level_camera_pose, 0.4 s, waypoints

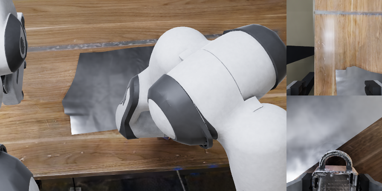R 62 1057 601, 1 100 0, 88 -1 -47, 52. L -289 786 580, 1 100 1, -9 -1 100, 77. Camera 1080, 0 83 56, 100 0 0
R516764400501600500588499453052 L428696395501600501491499600077

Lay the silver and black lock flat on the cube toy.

R527743405500600500596500471011 L428696395500600501491499600077
